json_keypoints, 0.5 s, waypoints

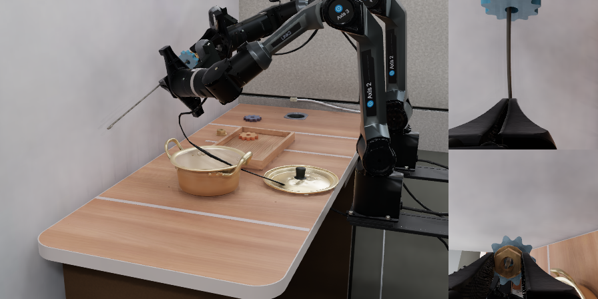R 448 9 260, 58 75 -31, 4 -40 -92, 28. L 467 129 217, 84 -52 -15, -34 -29 -90, 3. Camera -157 1268 484, 37 -87 -31, -92 -39 0
{"right": {"points": [377.9, -81.0, 297.0, 446.8, 19.1, 282.4, 448.5, -0.2, 238.2]}, "left": {"points": [365.4, 190.6, 234.8, 462.7, 125.4, 206.4, 470.4, 131.9, 226.7]}}

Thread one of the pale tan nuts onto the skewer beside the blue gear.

{"right": {"points": [381.5, -67.3, 291.3, 450.7, 27.4, 264.2, 451.4, 19.5, 245.9]}, "left": {"points": [365.5, 190.7, 234.9, 463.1, 125.8, 207.6, 469.9, 131.5, 225.5]}}
